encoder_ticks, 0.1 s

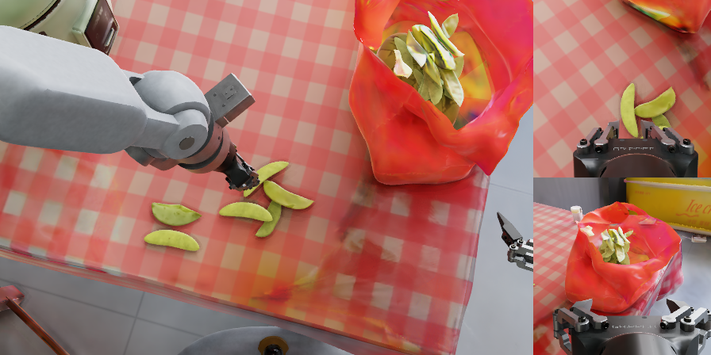R joints -121 73 71 136 21 -33 -38, 300 -338 177, 79 22 -58, 26 -96 -1, 102. L joints 142 66 -63 -106 -118 20 -6, 376 39 43, 4 -30 -95, -80 -58 15, 31. Camera 96 14 1021, 27 0 -96, 0 -100 0
675,2876,2861,3591,2285,1673,1619,102,3669,2799,1333,844,705,2281,1977,31

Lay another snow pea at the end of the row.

675,2876,2861,3591,2285,1673,1619,102,3671,2808,1333,853,710,2278,1981,31
